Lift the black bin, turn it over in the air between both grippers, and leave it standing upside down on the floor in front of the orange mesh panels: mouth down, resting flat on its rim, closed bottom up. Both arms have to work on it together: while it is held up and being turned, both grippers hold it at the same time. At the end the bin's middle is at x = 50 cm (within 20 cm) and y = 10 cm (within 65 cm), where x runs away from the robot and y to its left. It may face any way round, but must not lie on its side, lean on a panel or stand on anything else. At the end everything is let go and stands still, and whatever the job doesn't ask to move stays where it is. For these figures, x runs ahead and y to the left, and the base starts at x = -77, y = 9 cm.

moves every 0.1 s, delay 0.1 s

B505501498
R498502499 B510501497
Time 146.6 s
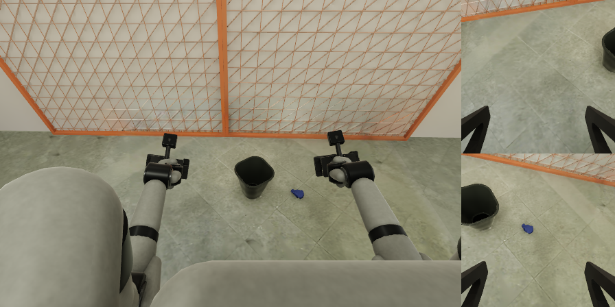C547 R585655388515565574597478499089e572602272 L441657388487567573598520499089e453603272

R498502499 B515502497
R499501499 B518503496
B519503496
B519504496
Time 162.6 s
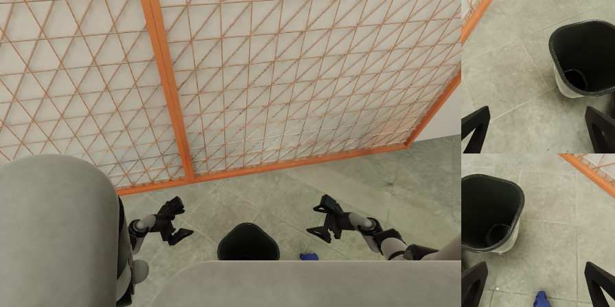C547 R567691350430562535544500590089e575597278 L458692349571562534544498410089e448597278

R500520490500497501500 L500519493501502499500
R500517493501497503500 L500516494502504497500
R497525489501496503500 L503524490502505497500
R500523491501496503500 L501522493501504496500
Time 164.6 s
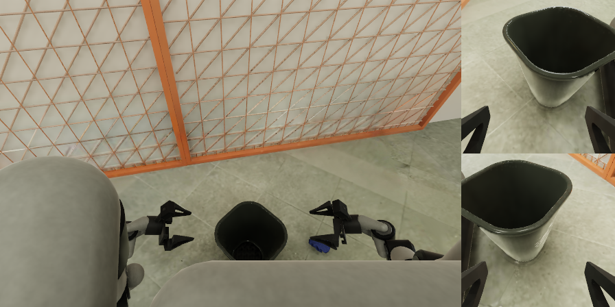C547 R561678339411542518520500598089e577598276 L464678338589541517520498402089e447598277

R492523494501496505500 L507523495501503495500
R495521497501496505500 L505520497501504495500
R489524494500495505500 L511523495500504495500
R493521496501495505500 L507519499501504495500
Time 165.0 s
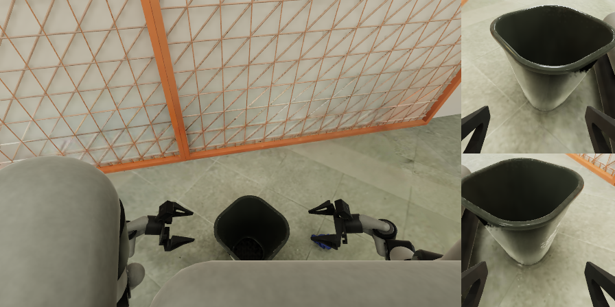C547 R559674337408536514515500599089e577598276 L466675336593535513514498401089e447598277

R490522496501496506500 L509520497501504494500
R494518496500495504500 L505516498501504496500e493527496
R501514497500497502500 L499514498501502498500e493521495
R501516497500497503500 L500516498501503497500
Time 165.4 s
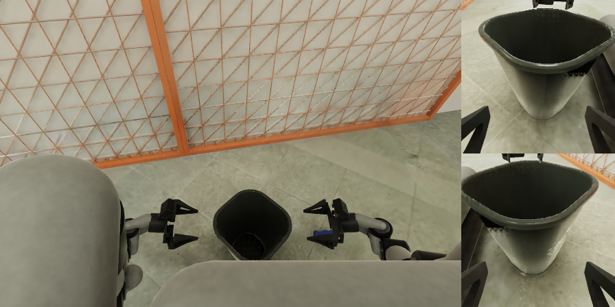C547 R554670336404528509509500600089e578598276 L469670336596528509509499400089e446597277

R496518497501496504500 L505518496500504496500
R493520495500495504500 L507519497500504496500
R495518496500495503500 L503518498501503497500
R500517496500497502500 L500516499501502498500
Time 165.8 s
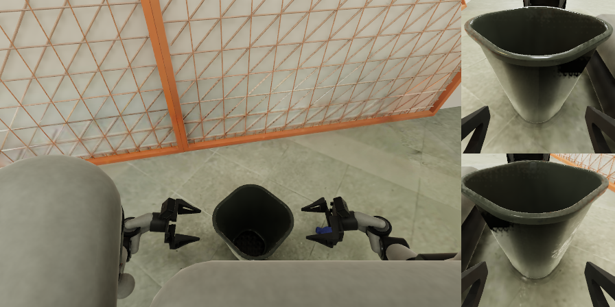C547 R552666335403523505505499600089e580596276 L472667335597523504504499400089e444596276

R500514497500498502500 L501513498500502498500
R498512496499497502500 L503512496499502498500
R497511496499497501500 L502511497499502498500e497512502
R499511497499498501500 L501511498500501498500e498511505
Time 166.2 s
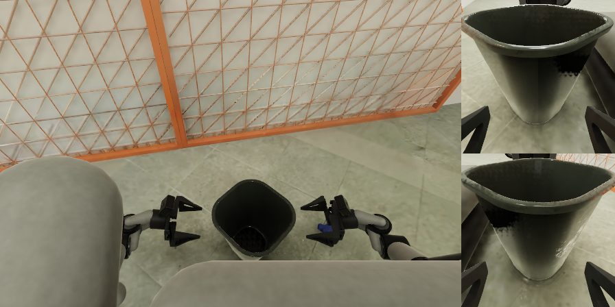C547 R550663334402520501501499600089e582596275 L473664334598520502502499400089e441596275

R500510499500499501500 L502509498500502498500
R500508498 L502505500
R500505498e499502504 L499503501
R501504498e498499505
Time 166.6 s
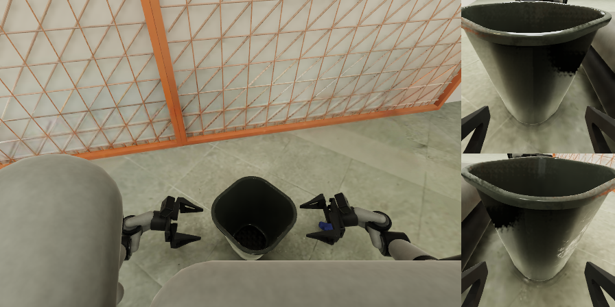C547 R550662334402518500500498600089e583595274 L474663333598518500501498400089e441595275

R503504499
R503500503
R502500503
hold
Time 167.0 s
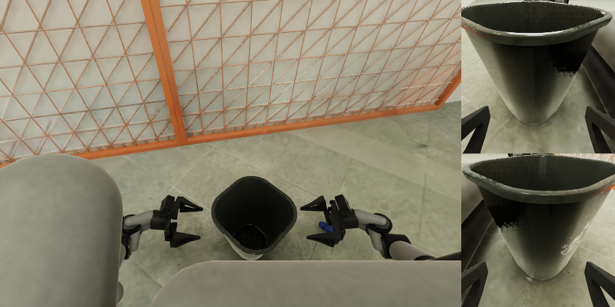C547 R550662334402518500500499600089e583595275 L474663333598518500500499400089e441596276

hold
hold
hold
R500502499
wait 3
R493509504 L508509504
R485517507500500501500 L516517508
R477521507 L524521509501500499500
R473522505 L529521506
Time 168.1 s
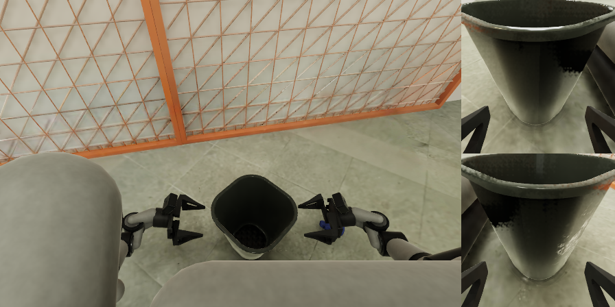C547 R547664336402519501501499600089e581594277 L478664335598519499500499400089e443595277

R470514503 L532514504
R472510503e478512499 L528512502e523511502
R481506502e481509498 L520508501e521508500
R487502501e487505497 L514504501e515505499
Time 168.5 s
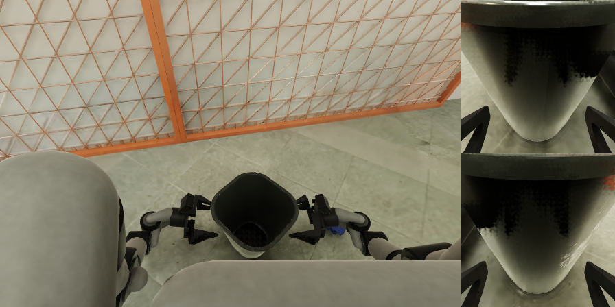C547 R538665337402518500499498600089e576596279 L488665337599517498498500400089e449597280

R490503500e493503496 L511504500e508503497
R492503498e494503496 L509503499e507502498
R495502500e494502497 L507501502e506501499
R496502499e495501497 L506501501e504501498
